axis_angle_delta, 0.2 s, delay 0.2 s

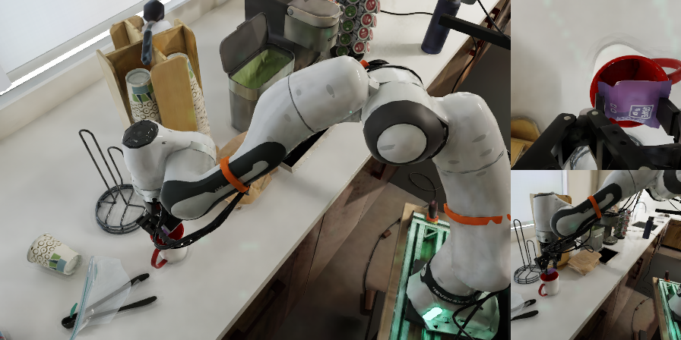R 681 130 143, 4 -1 -100, 28 96 0, 53. Camera 278 530 1026, 23 -57 -79, -93 -38 0

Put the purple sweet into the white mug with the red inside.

position: 0.5 0.4 -0.2; rotation: 0.31 0.93 0.17 2.3; gripper: 1.2
